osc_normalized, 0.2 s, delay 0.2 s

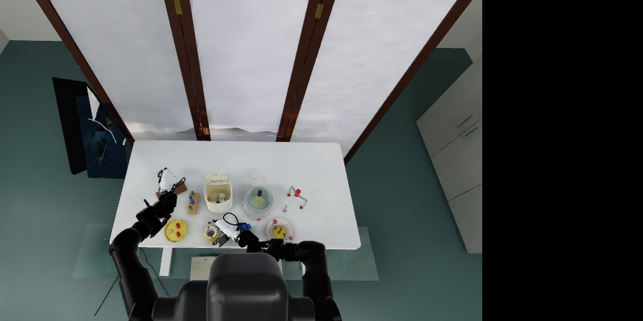R 326 112 38, -23 87 -44, 97 25 0, 86, tips -54 104 182, -49 204 190, -58 128 143, -77 133 132, -96 140 122. L 573 364 62, 24 47 -85, 90 -44 1, 35, tips 38 111 198, 41 180 210, 43 126 150, 64 130 145, 85 133 139. Camera 22 -6 1269, 49 -1 -87, 0 -100 1

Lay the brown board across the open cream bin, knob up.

[0.002, -0.006, -0.005, 0.000, 0.000, 0.000, -1.00, 0.000, 0.000, 0.000, 0.000, 0.000, 0.000, 0.000, 0.000, 0.000, 0.000, 0.000, 0.000, 0.000, 0.000, 0.000, 0.000, 0.000, 0.000, 0.000, 0.000, 0.000, 0.15, 0.000, 0.000, 0.000, 0.000, 0.000, 0.000, 0.000, 0.000, 0.000, 0.000, 0.000, 0.000, 0.000, 0.000, 0.000]
